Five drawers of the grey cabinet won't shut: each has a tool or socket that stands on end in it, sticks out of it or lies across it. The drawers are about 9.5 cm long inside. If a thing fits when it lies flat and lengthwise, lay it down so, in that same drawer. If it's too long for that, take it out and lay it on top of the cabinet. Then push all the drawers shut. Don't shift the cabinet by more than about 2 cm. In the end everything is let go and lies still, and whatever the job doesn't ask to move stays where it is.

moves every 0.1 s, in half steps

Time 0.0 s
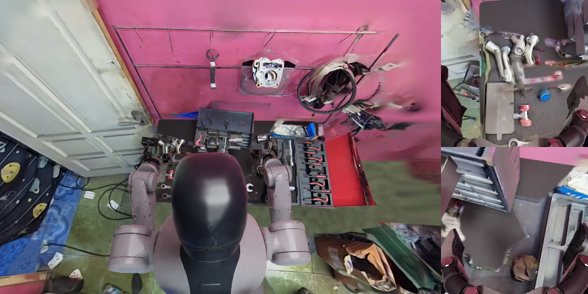C566 R552774377485557581598500519121e567770254 L428773370507559580600499492121e425766247

L530492503499506501484
L558484504497510500484
L574478507497512500491
L548484506500508500500
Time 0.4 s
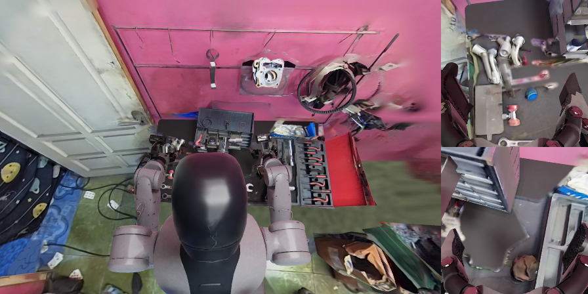C566 R552774377485557581598500519121e567770254 L439770370512561579599499486105e426766250

L548484506500510500484
L560482505497510500484
L574478507497512500490
L550484504499510501500
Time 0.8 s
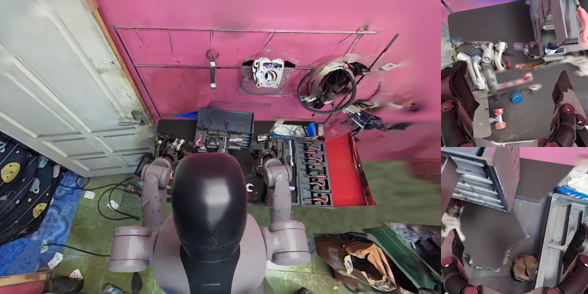C566 R552774377485557581598500519121e567770254 L450767371517562577598499479090e429766256

L547486504499510501484
L560486505497510500484
L570482506497512500491
L550486504499508501500e502498528
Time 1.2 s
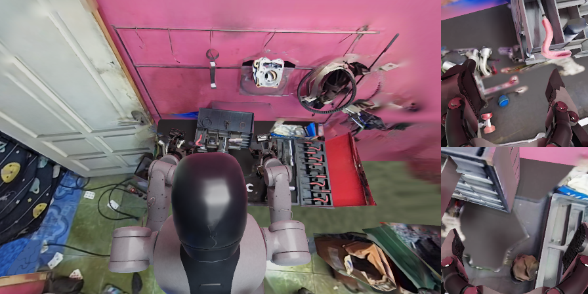C566 R552774377485557581598500519121e567770254 L461764372522563574596499472074e431766261

L539488505500506500484e497498524
L536492502499508501484
L536492502499506501490
L530492503499506501500
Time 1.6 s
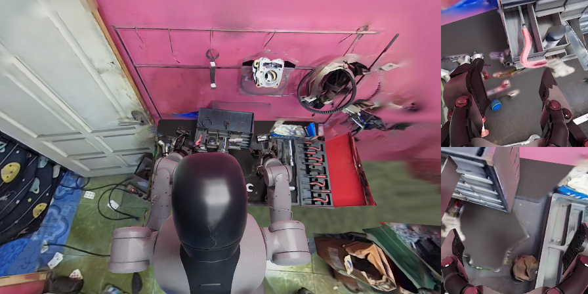C566 R552774377485557581598500519121e567770254 L468762373525564573595500468059e432766265

L523494502
L517494502
L517496502499502499500
L516496501499504499500e492498515
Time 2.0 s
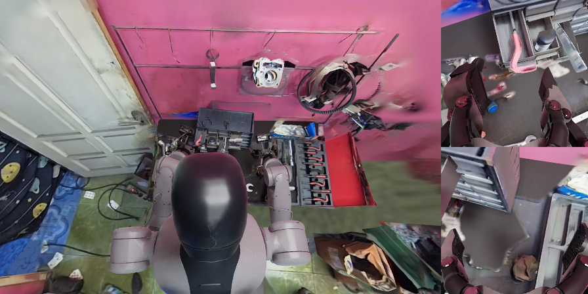C566 R552774377485557581598500519121e567770254 L472761373526564572594500466059e433766267

L516496501e490498515
L513498501499502501500
L510500501
hold
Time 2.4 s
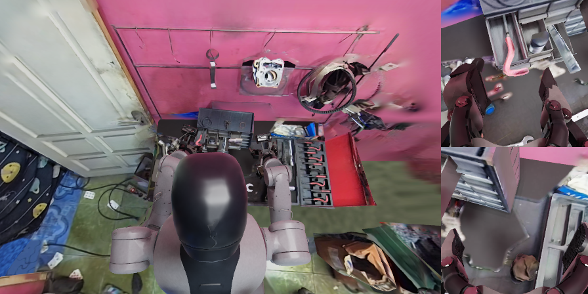C566 R552774377485557581598500519121e567770254 L474760373527564572594500465059e432765269

hold
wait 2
L503516505
L508532512
L509540514
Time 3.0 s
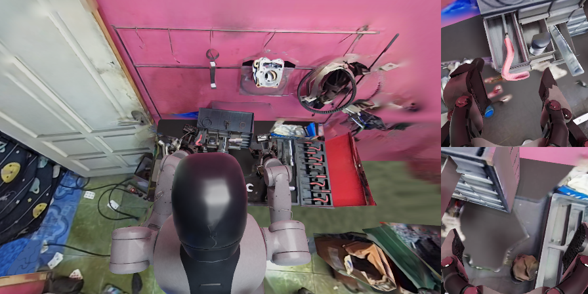C566 R552774377485557581598500519121e567770254 L475764375527564572594500465059e432765269

L509544514
L506530508
L501518501
L500506500500502500460
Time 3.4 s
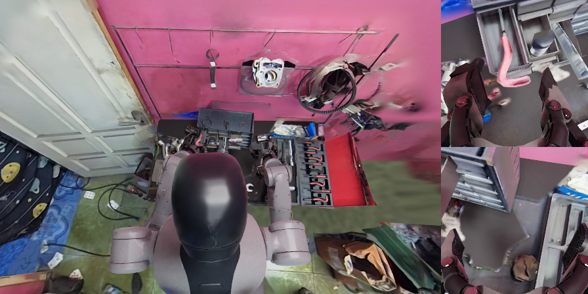C566 R552774377485557581598500519121e567770254 L476769376527565571594499465052e432765268

L500504500500502500460
L500502500500500500460
L500502500500500500464
L500502500500500500463
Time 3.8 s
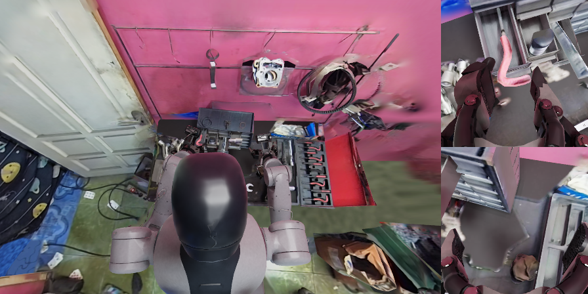C566 R552774377485557581598500519121e567770254 L476769376528565571593499464038e432765267

L497502500500500500463
L499498499
L498494496
L496488478e485502490
L494482462e479502479
L497482455
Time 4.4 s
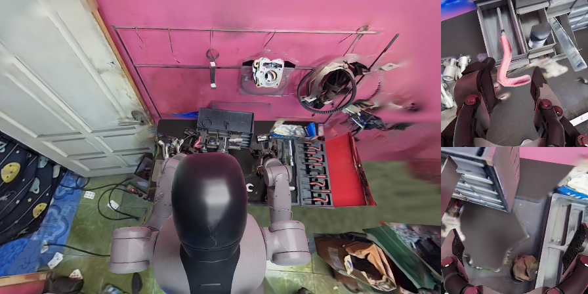C566 R552774377485557581598500519121e567770254 L475767372527565571594500465038e430766265

L499484459
L497488468
L496470478
L498450485
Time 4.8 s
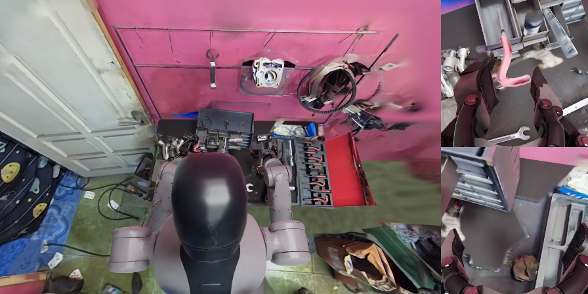C566 R552774377485557581598500519121e567770254 L474763365527566570593499464038e429766263

L501458496
L501480501
hold
hold
L505480518504514498490
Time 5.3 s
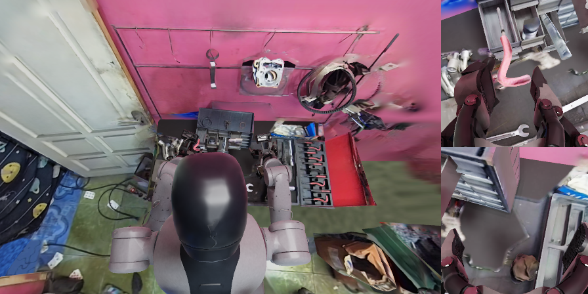C566 R552774377485557581598500519121e567770254 L475759365530565570592499462038e429765266

L510464533507530495490
L506470553507534495490
L506482565507534495490e452474569
L508494572505534494490e445468571
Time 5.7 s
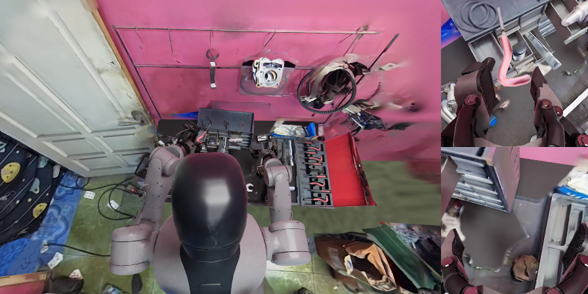C566 R552774377485557581598500519121e567770254 L479754375550560562579498439038e424762277

L506502575505532497490
L500502548504518498490
L503502548504518496490
L513504560505530494490e475460561
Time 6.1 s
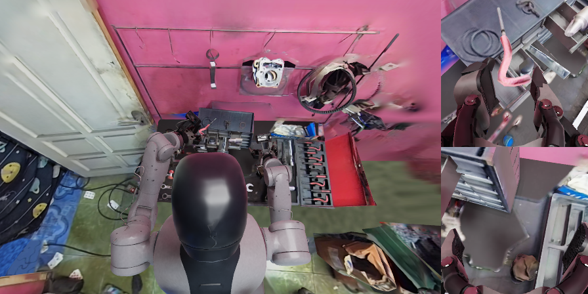C566 R552774377485557581598500519121e567770254 L481755386563557553566498424038e419757287

L504502547503518497490e474466547
L504504547503520500490
L516504552504528496490
L507502546501518496490
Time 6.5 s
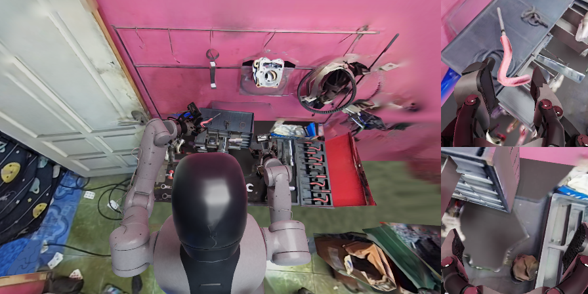C566 R552774377485557581598500519121e567770254 L482756396572555543552499415038e417749298

L508504536503514497490
L510508531503516497490
L506510529501514496490e489462536
L505504521500508497490e482466527
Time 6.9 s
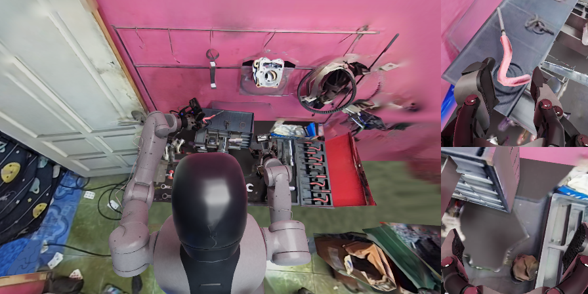C566 R552774377485557581598500519121e567770254 L484758402577552537543499410038e417743305

L498512511
L500514506
L500516506
L502514504e483488504
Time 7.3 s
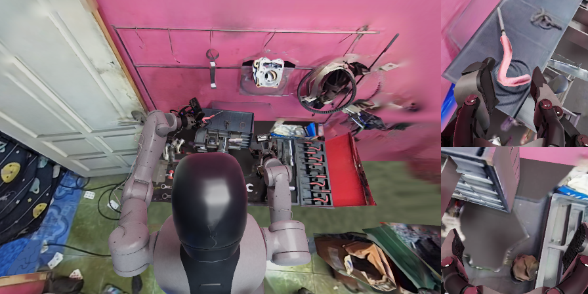C566 R552774377485557581598500519121e567770254 L484760403577552536543499410038e416741306

L503512503e479486505
L497516503
L500510503
L499506501500502500515
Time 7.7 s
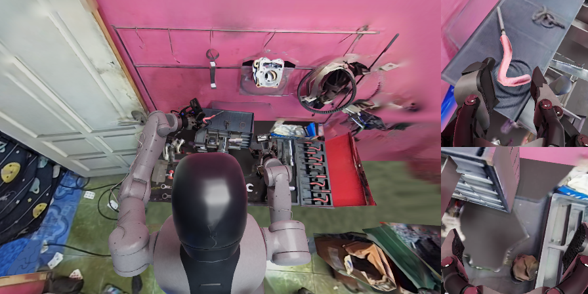C566 R552774377485557581598500519121e567770254 L484762404577552536543499409038e413739307

L500504500500502500516e483488504
L500502500500500500513e483490501
hold
hold
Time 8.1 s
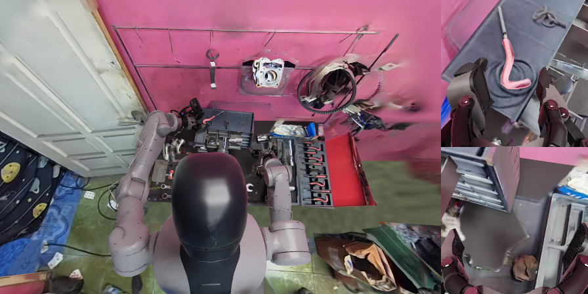C566 R552774377485557581598500519121e567770254 L484762404577552536542499409052e412738307

hold
L501504499
hold
hold
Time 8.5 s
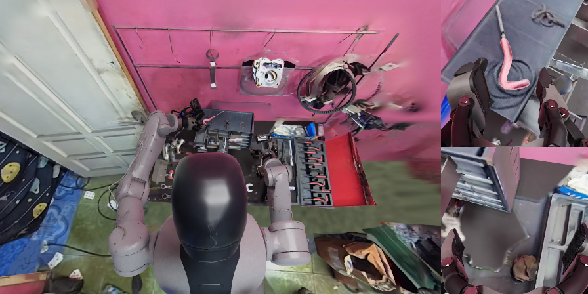C566 R552774377485557581598500519121e567770254 L485763404577552535542499409052e412738307

hold
L493476493
L486452485501498499500
L481470464505484497487
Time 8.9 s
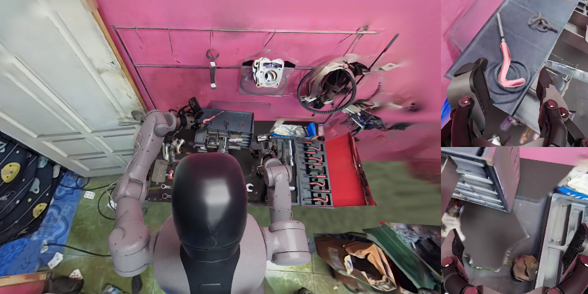C566 R552774377485557581598500519121e567770254 L483757402577551539545500411050e409739305

L481504443507470495487
L490522448503482497492
L494520447504484496487
L486516444505474494488
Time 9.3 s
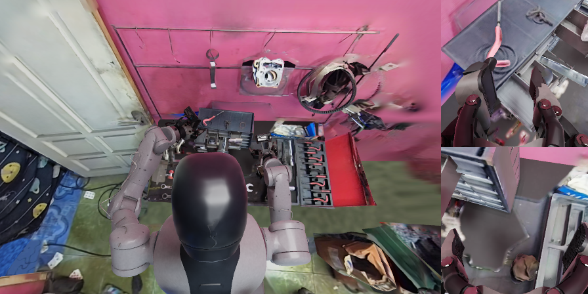C566 R552774377485557581598500519121e567770254 L480759392570547554560501420032e402748290

L491522444504482496492
L493520445504480496486
L485518441505472494487
L491520447504482496493
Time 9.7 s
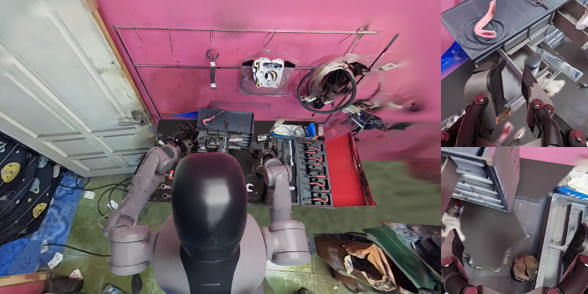C566 R552774377485557581598500519121e567770254 L478763381561543566573501431016e399755273

L491526447504478496490
L484528446507468493491
L496550448504472493500
L499562465503474494500
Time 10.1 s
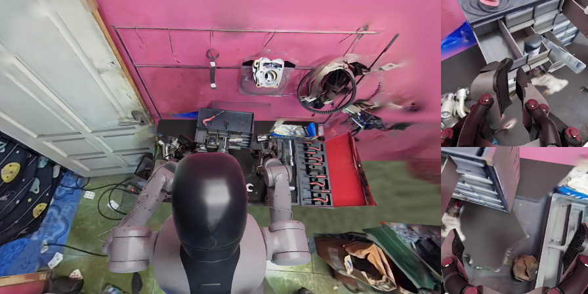C566 R552774377485557581598500519121e567770254 L475770373547537580586501449003e401759259

L504556490503478494496
L508550509501484496500
L508528539500492497500
L512510559
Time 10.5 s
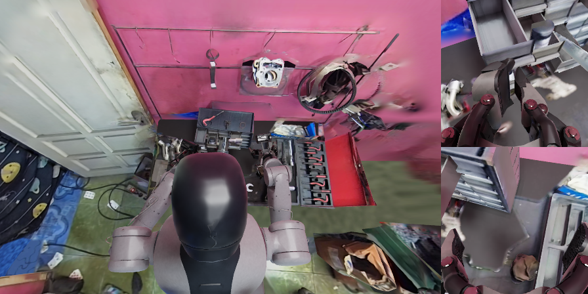C566 R552774377485557581598500519121e567770254 L476778377540535584590499457000e407761257

L509494567
L508494558
L507498546
L503498527
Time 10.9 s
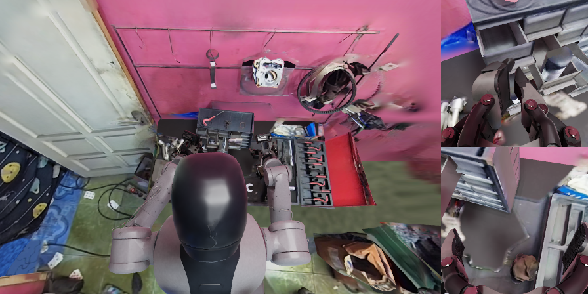C566 R552774377485557581598500519121e567770254 L477777388540535585590500457000e411762266

L503498521
L504500522
L503498524
L504498520
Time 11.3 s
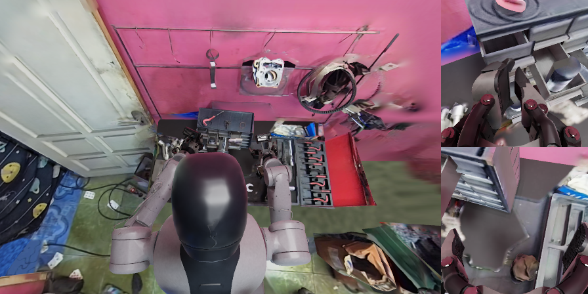C566 R552774377485557581598500519121e567770254 L478777392540535585590500457000e412762269

L504498517
L504500517
L504500517
L502498515
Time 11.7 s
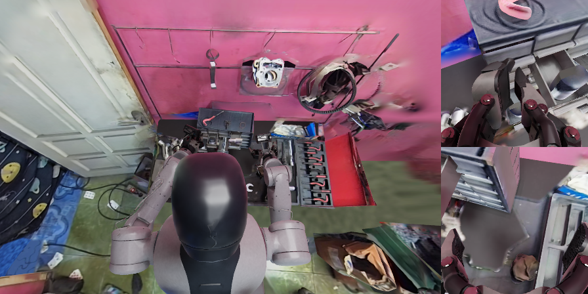C566 R552774377485557581598500519121e567770254 L478778395540535585591500457000e413762272

L502496510
L502498504
hold
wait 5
L497490479499500501514
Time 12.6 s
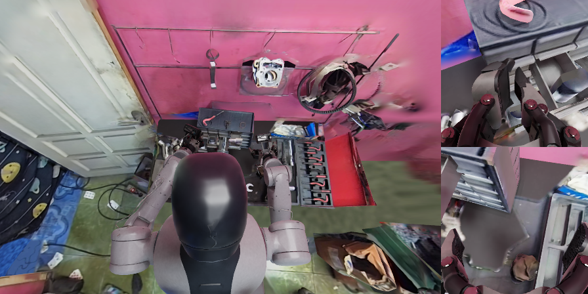C566 R552774377485557581598500519121e567770254 L478777395540535585590499457001e414761272

L495484455496500502506
L495476455485500508514
L497470468474498511510
L516464485474500511519
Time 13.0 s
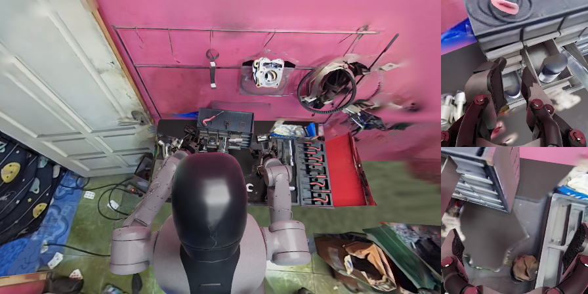C566 R552774377485557581598500519121e567770254 L478773387537549579591499458018e412761273

L531474493474500514512
L542486495475500513517
L541490496481502510511
L532498497485502508506
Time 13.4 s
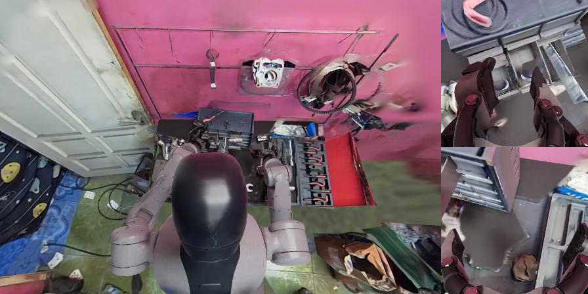C566 R552774377485557581598500519121e567770254 L485771386533564569591499458037e418759284

L517498499490500505500
L514500499492500503511
L514504499490500505511
L515502498490500505506
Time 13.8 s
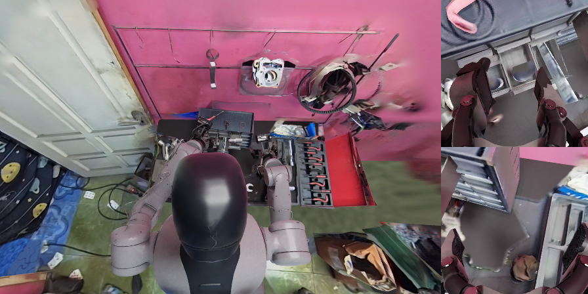C566 R552774377485557581598500519121e567770254 L488771386531569565590499457047e422757289

L514500496492500506500
L514500496492500506500
L515502498490500505500
L511502499492498503500
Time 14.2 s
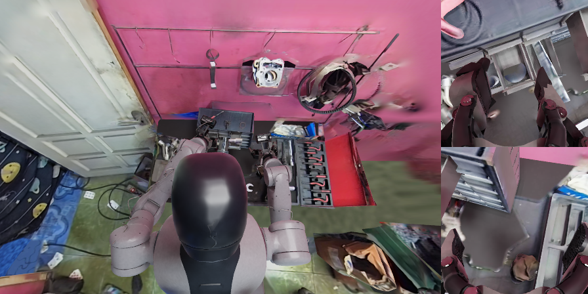C566 R552774377485557581598500519121e567770254 L491771385529574561591500458048e425755293

L504500498e492490515
Le488492508
L496502499
hold
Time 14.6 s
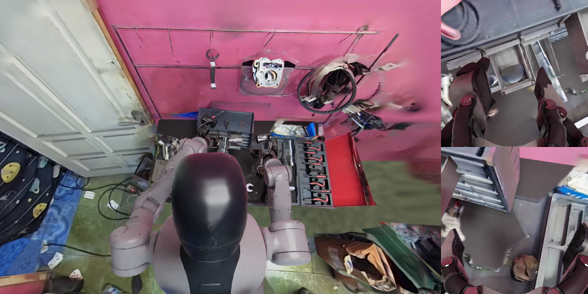C566 R552774377485557581598500519121e567770254 L492771385528575560591500458048e424754294

hold
L499514501
L499524504
L500526503
L500522500
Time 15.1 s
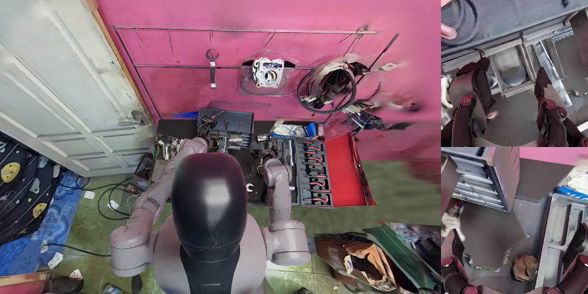C566 R552774377485557581598500519121e567770254 L492774386528575560591500458048e424754294

L501518501
L500520503e487496502
L500518503e485496502
L497512503
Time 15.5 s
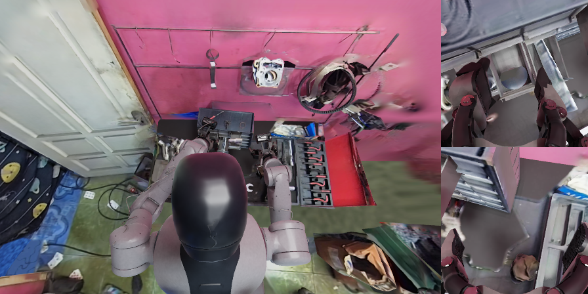C566 R552774377485557581598500519121e567770254 L492777386528575560591500458048e423754294

L500508500
L500510500
L500510500500500500460
L499508499500500500460
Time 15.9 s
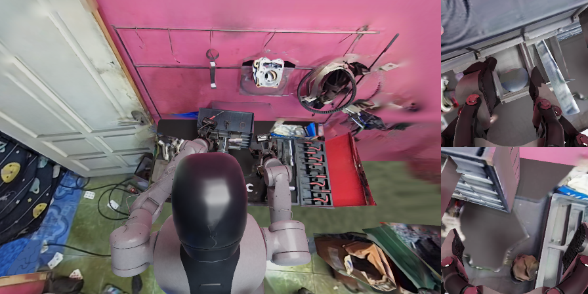C566 R552774377485557581598500519121e567770254 L492778387528575560591500458033e423754293

L499504499500500500466
L500504497500500500470e490496502
L500504497500500500470e492496503
L500504497499502501470
